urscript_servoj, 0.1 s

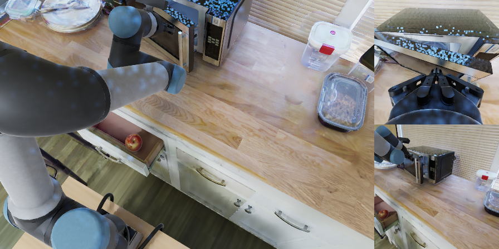R joints -175 -70 113 -180 -88 -2, 666 200 210, 73 10 -68, 14 -99 0, 1. Camera 81 -239 879, 39 23 -89, 51 -86 0
servoj([-3.0581, -1.2247, 1.9717, -3.1405, -1.5299, -0.0394])
rq_move(252)

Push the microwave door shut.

servoj([-3.0679, -1.2000, 1.9395, -3.1272, -1.5228, -0.0466])
rq_move(254)
